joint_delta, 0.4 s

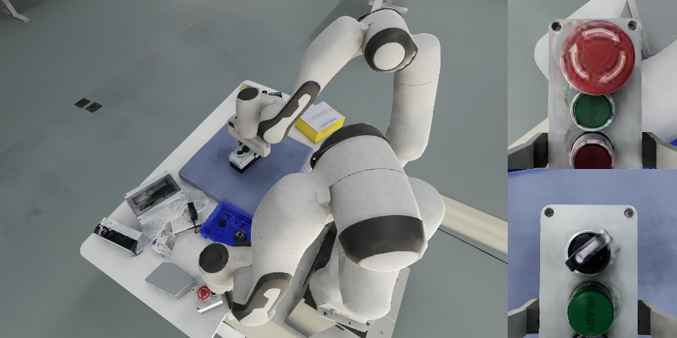R joints 4 21 17 -128 -9 148 -7, 508 -49 128, 0 2 -100, 98 -19 0, 71. L joints 22 2 10 -165 0 167 24, 294 439 93, -1 1 -100, 81 -59 -1, 70. Camera 116 553 995, 30 -49 -82, -86 -52 0

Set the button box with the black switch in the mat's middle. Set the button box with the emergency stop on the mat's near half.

R493544499526453511416493 L504424506490532435475493
